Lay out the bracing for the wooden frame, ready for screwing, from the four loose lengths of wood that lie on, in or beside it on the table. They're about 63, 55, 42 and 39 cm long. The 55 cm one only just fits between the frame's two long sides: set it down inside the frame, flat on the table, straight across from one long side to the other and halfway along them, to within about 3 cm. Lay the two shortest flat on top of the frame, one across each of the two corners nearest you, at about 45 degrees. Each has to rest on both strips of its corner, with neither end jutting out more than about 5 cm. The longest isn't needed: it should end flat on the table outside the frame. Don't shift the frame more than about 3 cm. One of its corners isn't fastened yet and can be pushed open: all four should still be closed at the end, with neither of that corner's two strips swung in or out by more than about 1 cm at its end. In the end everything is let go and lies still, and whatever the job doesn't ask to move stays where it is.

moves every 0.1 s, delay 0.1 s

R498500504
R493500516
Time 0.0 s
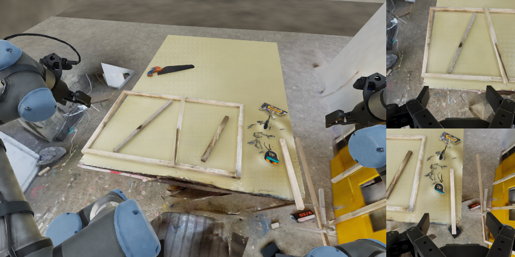C547 R621626375504589546599501488088 L395626403506587549599500487087

R484501534
R472503553500500499500
R460507569
R446513581501499498500
R433521590
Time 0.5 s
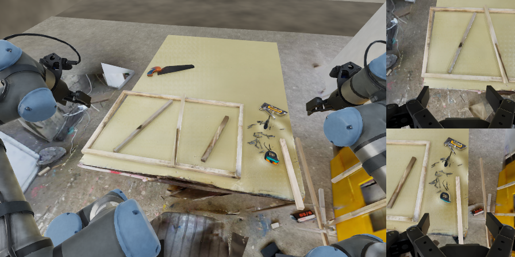C547 R610628395505589546599500488088 L395626403506587549599500487087

R417530594502499498500
R403541594502499499500
R389552589503499498500
R425538555
R419544548502499499500
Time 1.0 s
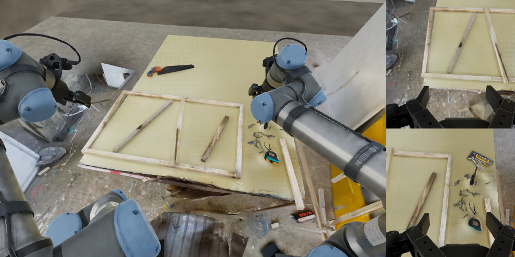C547 R571645435507587549599498489088 L395626403506587549599500487087

R406555546503499500500
R414551540
R415556530503499500500
R407565524503499500500
R415560521503499500500
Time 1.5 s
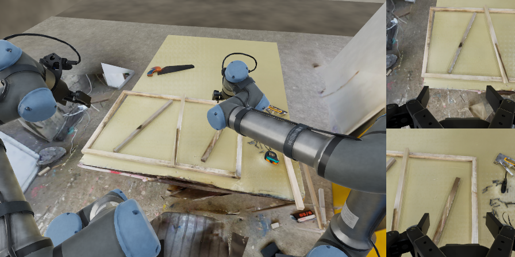C547 R541662450507585552600498490088 L395626403506587549599500487087

R422560511503499500500
R421564504504499500500
R396587500504498500500
R413579494504499500500
R430567490503499501500
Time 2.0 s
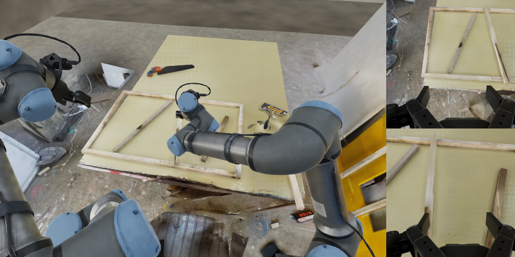C547 R494698456505582557600499493088 L395626403506587549599500487087

R449551489
R470532492
R487514497
R496504500
hold
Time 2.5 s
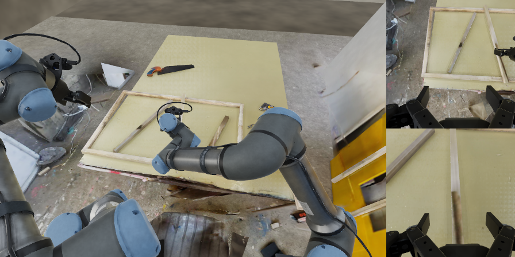C547 R477715453504580559600500493088 L395626403506587549599500487087

hold
hold
R500507499501499500465
R500512499500499500465
R501517499500499500466
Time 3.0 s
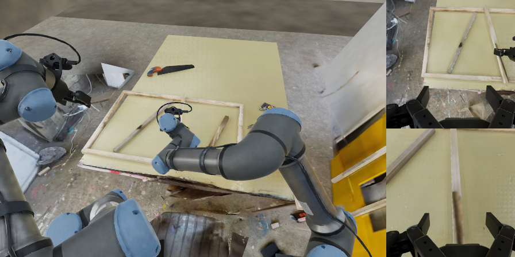C547 R477716453504580560600500494079 L395626403506587549599500487087

R501517499500500500481
R501517499
R501517499
R500517499
R500515499
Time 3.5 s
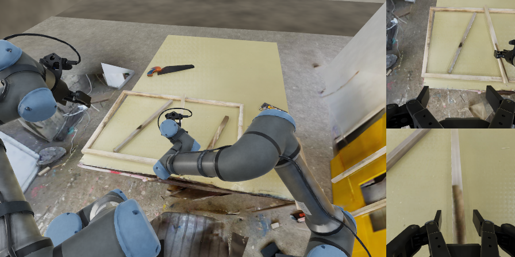C547 R477724453504580560600500494052 L395626403506587549599500487087

R500512499
R500508499
R501504500500500500460
R501502500500500500460
R501501500499500500460
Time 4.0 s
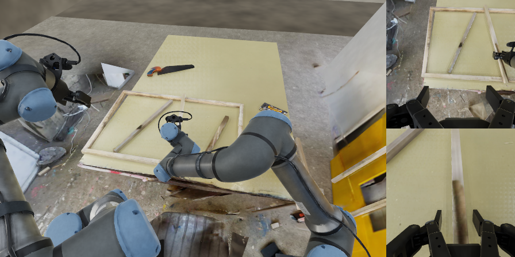C547 R477727453504580560600500494044 L395626403506587549599500487087

R501501500499500500465
R501501500499500500478
R501500499500500500478
R500500499500500500478
hold
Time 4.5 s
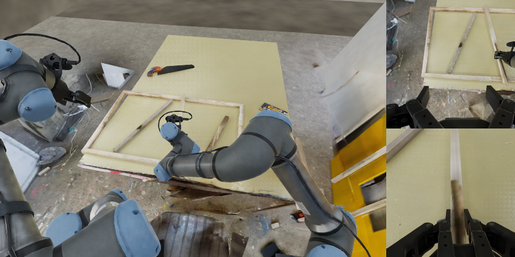C547 R477727453504580560600500494023 L395626403506587549599500487087

hold
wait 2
R500494500
R500488500
R500482501
R500480502
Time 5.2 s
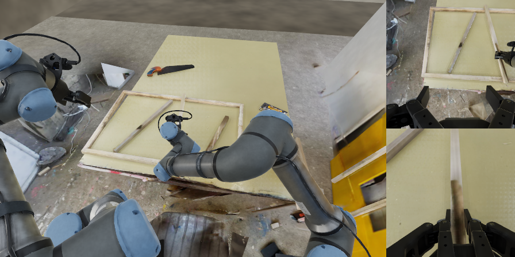C547 R477726452504580559600499494023 L395626403506587549599500487087

R500480502
R500480503
R499480503
R500483503
R500490501
